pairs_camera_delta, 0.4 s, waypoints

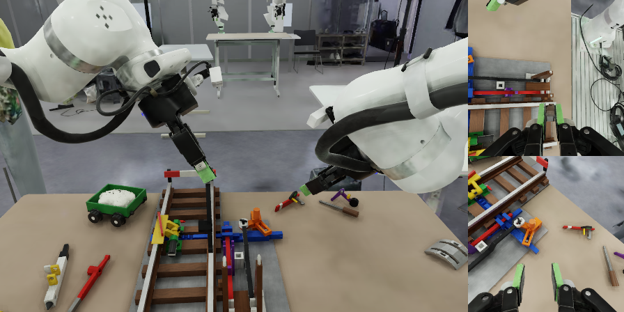R 165 63 727, -48 44 76, 69 -36 63, 33. L -46 33 596, 53 84 7, 7 4 -100, 11. Camera 557, -1 -90 -43

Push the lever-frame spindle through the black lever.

R: position x=+41 y=+15 z=+41 rotation rx=+1.8 ry=-1.5 rz=+2.2 grip=-1 | L: position x=-1 y=+17 z=+6 rotation rx=+0.7 ry=+0.9 rz=+0.4 grip=-11
